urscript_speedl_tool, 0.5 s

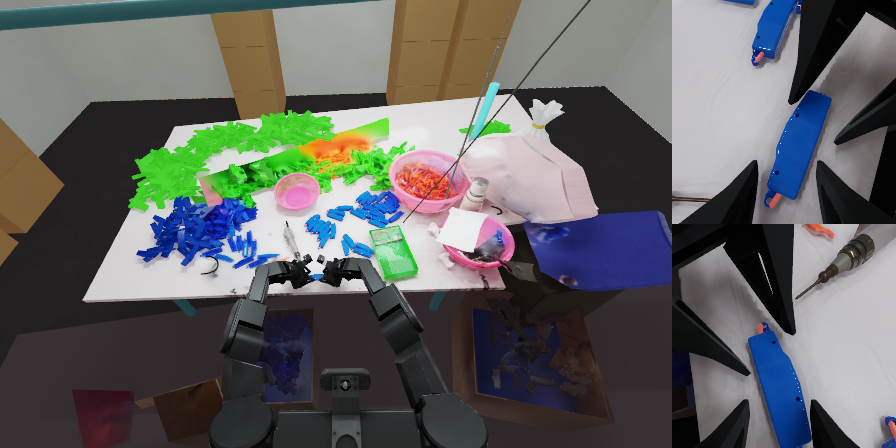R -82 1119 646, -67 71 21, 31 0 95, 39. L -135 1121 648, 63 72 29, 43 -1 -90, 40. Camera 1146, -2 77 64, 100 3 0

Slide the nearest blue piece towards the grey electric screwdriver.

speedl(in_tool([0.036, 0.001, -0.049, 0.00, 0.00, -0.02]), a=5) # right
rq_move(154) # right
speedl(in_tool([0.026, -0.008, -0.052, 0.00, 0.00, 0.00]), a=5) # left
rq_move(150) # left
